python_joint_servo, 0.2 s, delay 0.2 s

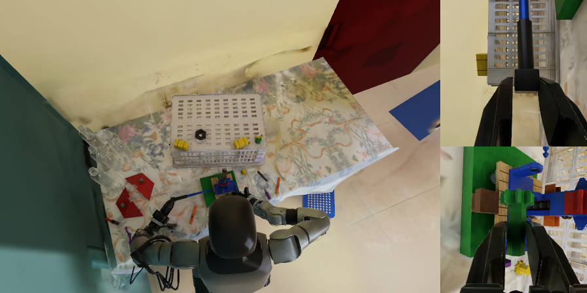R joints -44 -58 75 -32 -13 31 4, 232 -33 94, 51 60 -62, 70 14 71, 14. L joints -18 61 -62 44 47 -24 80, 225 229 86, 82 -58 3, 4 1 -100, 20. Camera -43 47 1163, 43 -3 -90, -6 -100 0
right.servo_j([-0.764, -1.004, 1.317, -0.556, -0.229, 0.544, 0.076])
right.gripper.move(0.014)
left.servo_j([-0.319, 1.063, -1.082, 0.771, 0.819, -0.419, 1.401])
left.gripper.move(0.020)

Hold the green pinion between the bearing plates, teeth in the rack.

right.servo_j([-0.785, -0.984, 1.306, -0.513, -0.214, 0.521, 0.082])
right.gripper.move(0.000)
left.servo_j([-0.298, 1.072, -1.091, 0.777, 0.823, -0.421, 1.399])
left.gripper.move(0.000)
